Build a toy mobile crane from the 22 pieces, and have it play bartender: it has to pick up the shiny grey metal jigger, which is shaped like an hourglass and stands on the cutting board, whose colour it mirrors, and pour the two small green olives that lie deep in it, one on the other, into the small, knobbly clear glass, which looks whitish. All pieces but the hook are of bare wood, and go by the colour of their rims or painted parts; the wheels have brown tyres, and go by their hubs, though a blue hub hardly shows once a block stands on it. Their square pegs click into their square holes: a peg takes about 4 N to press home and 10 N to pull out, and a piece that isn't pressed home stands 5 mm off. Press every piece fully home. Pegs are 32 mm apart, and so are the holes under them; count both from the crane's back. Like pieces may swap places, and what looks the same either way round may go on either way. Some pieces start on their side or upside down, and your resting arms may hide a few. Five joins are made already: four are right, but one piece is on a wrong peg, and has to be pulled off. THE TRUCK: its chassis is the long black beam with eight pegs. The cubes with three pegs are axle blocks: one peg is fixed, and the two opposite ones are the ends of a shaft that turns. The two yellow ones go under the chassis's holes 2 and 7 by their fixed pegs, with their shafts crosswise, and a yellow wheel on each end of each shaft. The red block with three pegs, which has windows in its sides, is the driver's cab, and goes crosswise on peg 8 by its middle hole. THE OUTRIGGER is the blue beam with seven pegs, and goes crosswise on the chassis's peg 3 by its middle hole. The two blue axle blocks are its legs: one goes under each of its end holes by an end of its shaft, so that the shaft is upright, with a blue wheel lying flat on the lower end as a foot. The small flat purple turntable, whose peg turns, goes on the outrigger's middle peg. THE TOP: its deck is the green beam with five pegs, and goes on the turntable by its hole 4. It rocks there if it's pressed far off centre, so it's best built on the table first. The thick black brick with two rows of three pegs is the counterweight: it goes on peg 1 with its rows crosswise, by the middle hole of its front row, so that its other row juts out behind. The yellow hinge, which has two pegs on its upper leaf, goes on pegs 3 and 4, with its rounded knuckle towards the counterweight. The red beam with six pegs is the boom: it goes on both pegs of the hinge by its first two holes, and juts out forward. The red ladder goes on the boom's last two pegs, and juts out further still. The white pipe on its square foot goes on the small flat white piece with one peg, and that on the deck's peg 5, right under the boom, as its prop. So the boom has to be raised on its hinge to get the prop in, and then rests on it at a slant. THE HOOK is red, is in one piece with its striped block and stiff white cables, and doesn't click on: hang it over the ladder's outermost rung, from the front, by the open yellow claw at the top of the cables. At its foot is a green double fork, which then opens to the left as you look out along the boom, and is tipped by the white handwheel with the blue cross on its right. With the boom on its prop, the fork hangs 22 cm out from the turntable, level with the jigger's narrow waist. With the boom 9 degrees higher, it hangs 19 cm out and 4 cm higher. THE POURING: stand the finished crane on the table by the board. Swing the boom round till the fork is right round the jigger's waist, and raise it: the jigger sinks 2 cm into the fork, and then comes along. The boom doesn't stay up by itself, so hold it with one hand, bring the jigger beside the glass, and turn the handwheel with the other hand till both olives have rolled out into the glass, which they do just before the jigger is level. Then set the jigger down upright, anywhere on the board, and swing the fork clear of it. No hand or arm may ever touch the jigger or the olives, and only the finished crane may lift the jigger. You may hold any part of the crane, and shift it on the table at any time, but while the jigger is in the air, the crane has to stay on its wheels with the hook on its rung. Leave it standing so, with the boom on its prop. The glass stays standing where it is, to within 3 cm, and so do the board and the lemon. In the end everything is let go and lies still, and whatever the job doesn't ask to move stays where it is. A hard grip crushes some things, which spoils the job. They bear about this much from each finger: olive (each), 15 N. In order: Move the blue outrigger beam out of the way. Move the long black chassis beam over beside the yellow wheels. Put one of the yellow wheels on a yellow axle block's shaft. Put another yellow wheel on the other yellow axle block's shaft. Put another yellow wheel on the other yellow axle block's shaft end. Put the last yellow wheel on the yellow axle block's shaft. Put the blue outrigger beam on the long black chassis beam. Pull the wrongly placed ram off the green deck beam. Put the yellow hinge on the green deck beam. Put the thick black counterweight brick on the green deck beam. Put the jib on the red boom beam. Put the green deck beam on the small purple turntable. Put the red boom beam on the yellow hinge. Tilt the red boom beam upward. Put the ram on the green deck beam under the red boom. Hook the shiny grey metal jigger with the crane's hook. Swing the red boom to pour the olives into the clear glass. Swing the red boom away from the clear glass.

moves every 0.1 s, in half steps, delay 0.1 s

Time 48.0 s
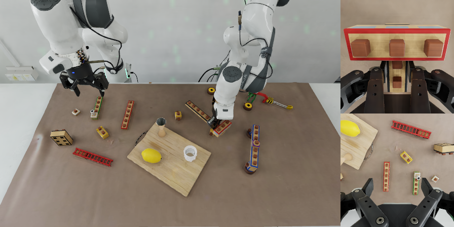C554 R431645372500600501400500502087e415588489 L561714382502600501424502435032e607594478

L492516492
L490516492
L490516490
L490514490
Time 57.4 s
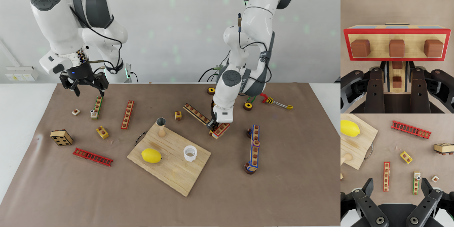C554 R431645372500600501400500502087e415588489 L559717381501600502427502431032e607595475

L500506502
L500506502
L500506502
hold
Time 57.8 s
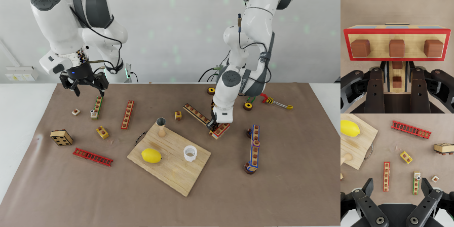C554 R431645372500600501400500502087e415588489 L560718381501600503427502431032e607595475

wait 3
L500508504
L502514508502500500490
L502520510
L502528512504500500490
L504536514
L504542516506500498490
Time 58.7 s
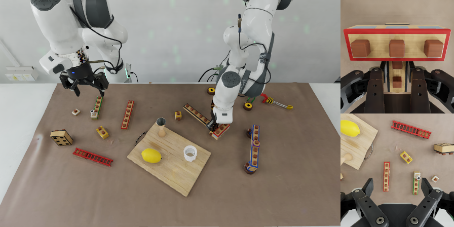C554 R431645372500600501400500502087e415588489 L560719381501600503427503431032e607596474

L504538516
L504532516
L504532516
L504534516
L504532516
L502524510502500500490
L502516506
L500510504
L500504500498500500490
L500504500
L500504500
L500504500
L500504500
L500504500
L500504500
L500504500
L500504500
L500490500
L500476500
L496456514500488500490
L494438528500474500490
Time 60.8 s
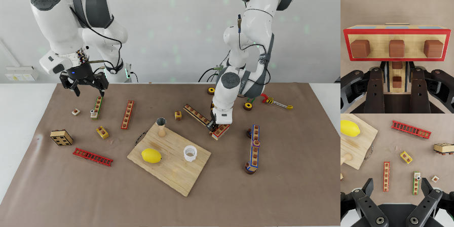C554 R431645372500600501400500502087e415588489 L560719381501600503428503430032e606596475

L490434558500452500490
L483436584500436500490
L481448606500426502490
L483462620500420502490
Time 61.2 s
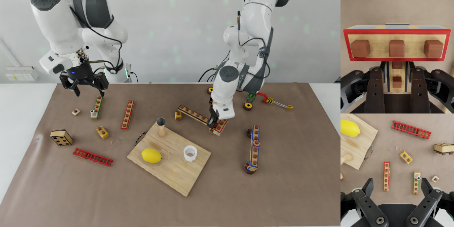C554 R431645372500600501400500502087e415588489 L557712386502600503451503413032e606593481

L487472622500420502490
L491476616500424504490
L493482602500432504490
L493486590498438504490
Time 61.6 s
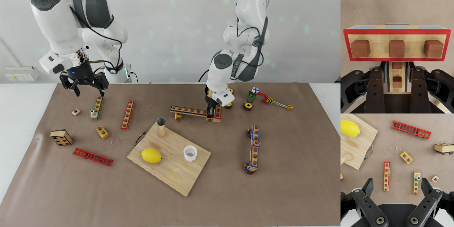C554 R431645372500600501400500502087e415588489 L554710400501600504489504401032e606590491

L495502572498452504490
L496516558498464504490
L498522542498478506490
L498524530498486506490
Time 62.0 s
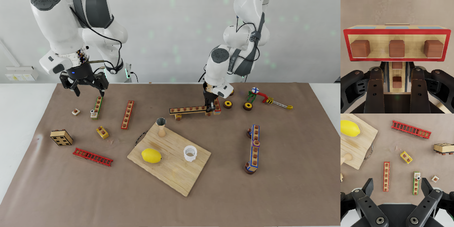C554 R431645372500600501400500502087e415588489 L554712407501600503510503401032e606589496

L498514524498492506490
L496504520500496506490
L494498518
L494496516
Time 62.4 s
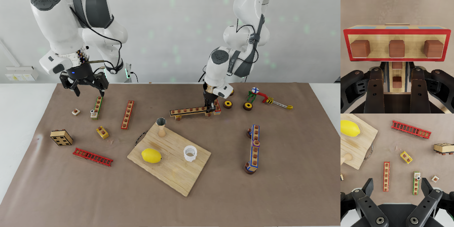C554 R431645372500600501400500502087e415588489 L554715408501600503512503401032e606589496

L494496516
L494496516
L496494514
L500494510
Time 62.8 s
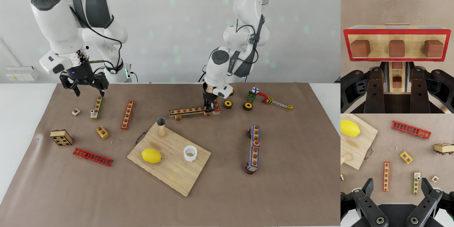C554 R431645372500600501400500502087e415588489 L553715409499600504514504401032e606589497

L504492506
L504492504
L504494502
hold
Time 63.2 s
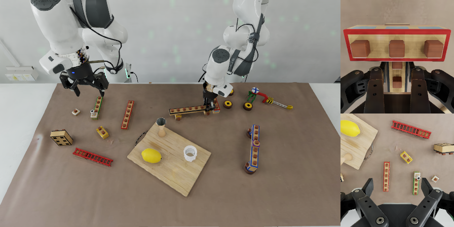C554 R431645372500600501400500502087e415588489 L553714410498600503513503401032e606588498

hold
hold
hold
hold
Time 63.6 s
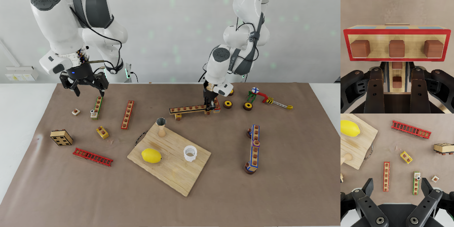C554 R431645372500600501400500502087e415588489 L553714411498600503513503401032e606588499

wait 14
L498504498
L498506496
L498506496
L498506496
L496506494
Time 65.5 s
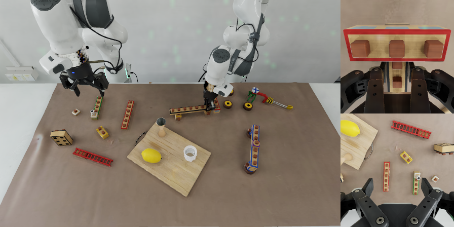C554 R431645372500600501400500502087e415588489 L554715411499600504513504401032e606588498

L496506494
L496504494
L498504494
L498502494
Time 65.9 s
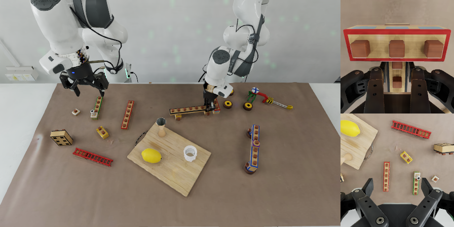C554 R431645372500600501400500502087e415588489 L553716411498600504513504401032e606589498

L498502494
L498502494
L498502494
L498502494
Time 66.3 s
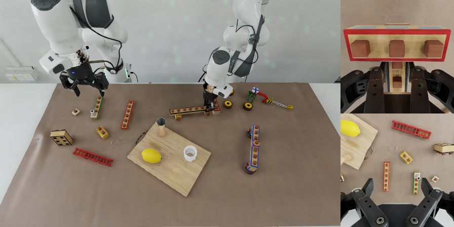C554 R431645372500600501400500502087e415588489 L553716411498600504513504401032e606589497

L500502496
hold
hold
hold
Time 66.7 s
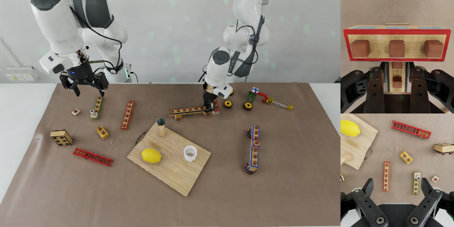C554 R431645372500600501400500502087e415588489 L553716410498600503513504401032e606589497

hold
L502502498
hold
hold
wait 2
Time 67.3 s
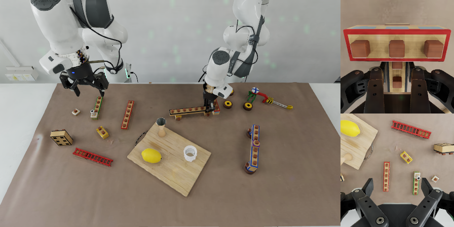C554 R431645372500600501400500502087e415588489 L553717410498600503512503401032e606589497

L500502500
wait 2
L498502500
L498502500
L498504500
L500504500
L500506500
L500506500
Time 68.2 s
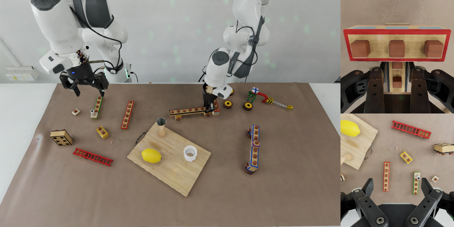C554 R431645372500600501400500502087e415588489 L553717410498600503513503401032e606589496

L500508500
L500508502
L502506502
L502506502
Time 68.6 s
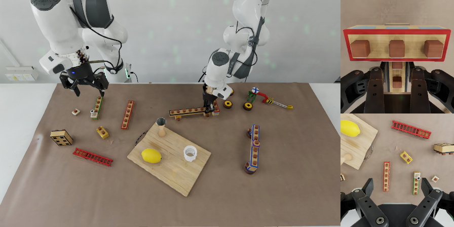C554 R431645372500600501400500502087e415588489 L553718410498600503513503401032e606589495

L502506502
L502506502
L502506502
L502506502
L502504504
L502504504
L502502502
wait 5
L502500502498500500518
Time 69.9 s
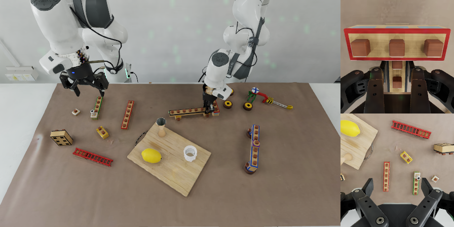C554 R431645372500600501400500502087e415588489 L553719410498600503513503401032e605589495

L502500502498500500518
L502500502498500500518
L500498502498500500512
L500496500
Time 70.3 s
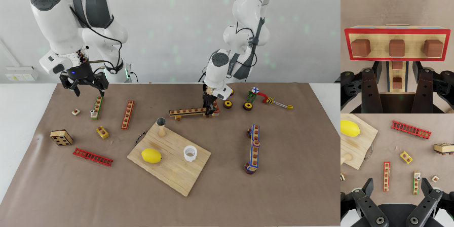C554 R431645372500600501400500502087e415588489 L553719410498600503513503401050e605589495

L500496500
L500496500
L502496502
L502496502
L502496502
L502496502
L502480500
L502466500
L494434498502510500500
L486408498502518500500
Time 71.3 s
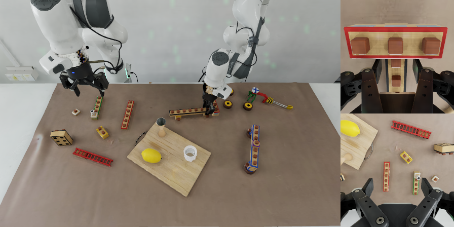C554 R431645372500600501400500502087e415588489 L553717409498600501513501401050e606589497

L464398496504544500460
L442400496504566502460
L424424499504582502460
L414448499504588502467
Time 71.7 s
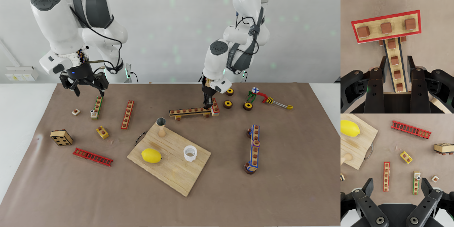C554 R431645372500600501400500502087e415588489 L548703408500600500487500401018e606588502

L414472497506592502482
L414488493506594500492
L414502487508594498500
L410512483508594498500
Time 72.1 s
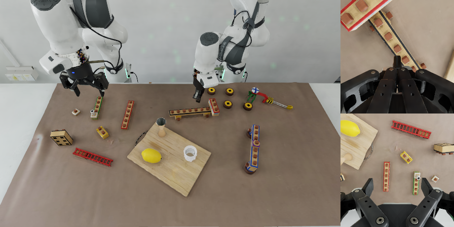C554 R431645372500600501400500502087e415588489 L537697408500600497444498417000e605589500

L408520481510594498500
L410524479510594498500
L416528481510586498500
L422532481508580498500
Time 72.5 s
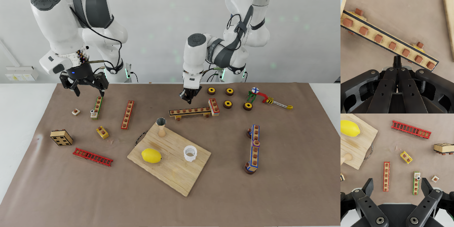C554 R431645372500600501400500502087e415588489 L526699407501600497413499451000e602590492

L432540485508568498500
L438546486508560498500
L452552488508544500500
L462558486508530500500
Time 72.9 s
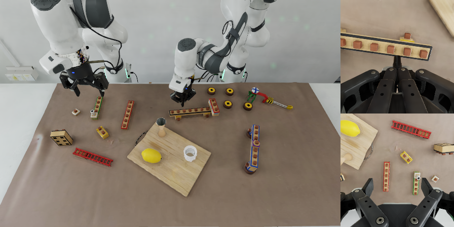C554 R431645372500600501400500502087e415588489 L519704407502600498402501479000e599593485

L474550486506518502500
L480540488506512502500
L482528488504510502500
L484522490504508502500
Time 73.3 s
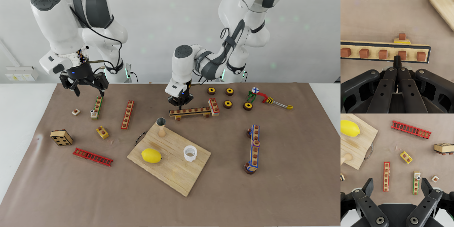C554 R431645372500600501400500502087e415588489 L517709406502600499401501483000e598594481

L486518490504508502500
L486516490504508500500
L488514490504508500500
L488514492504506500500
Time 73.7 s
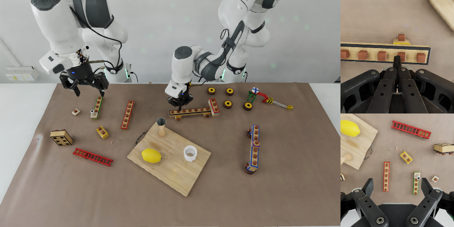C554 R431645372500600501400500502087e415588489 L517710406502600499401501484000e598595480

L486514492504506502500
L486514492504506502500
L488512490504506502500
L490508490
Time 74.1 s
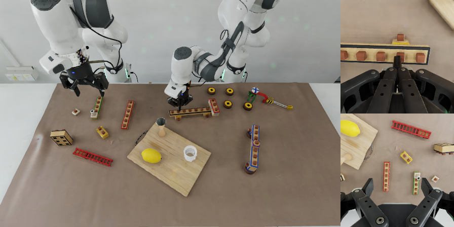C554 R431645372500600501400500502087e415588489 L516711406501600499401501486000e597595479

L494504492
hold
hold
L502502506
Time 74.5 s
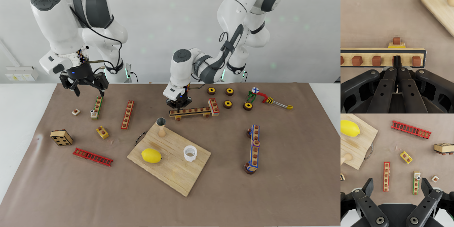C554 R431645372500600501400500502087e415588489 L515711404501600500401500487000e597596478

L504502506
L504502506
L504500506
L504500506
L504500506
L504500506
L504500506
L504500504
L504500504
L502500504
L502500504
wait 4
L504508504502500498500
L504516506
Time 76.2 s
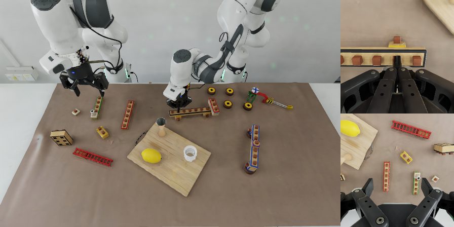C554 R431645372500600501400500502087e415588489 L515712405501600501401501487000e597596478

L504526506
L504536508504500498500
L506544508
L504548506504500498500
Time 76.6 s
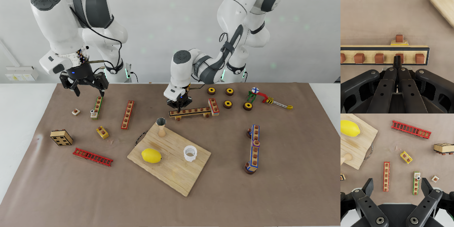C554 R431645372500600501400500502087e415588489 L516713406502600502401502487000e596596478

L504548506
L504548506
L504548506
L504548506
L504548506
L500538502
L498528498500500500500
L496520496
L494512492498500502500
L494512492
L494512492
L494512492
L494512492
L494512492
L494512492
L494512492
L494512492
R514494504500494500466 L496492496
R528488510500486500466 L500470500500500500500
R560480520500472500467 L526450500500494500500
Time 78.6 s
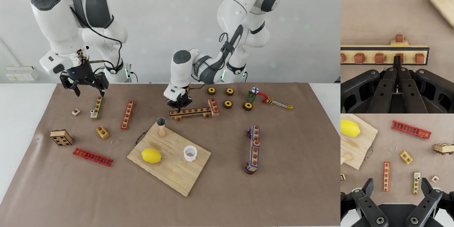C554 R431645372500600501400500500071e416588489 L516713406502600502401502487000e597596478

R588472531500460500483 L550430500498488500500
R622470547500444500500 L594414495494478500500
R646470557500432500500 L632408495492470500500
R660476565500424498500 L664410501490464500500
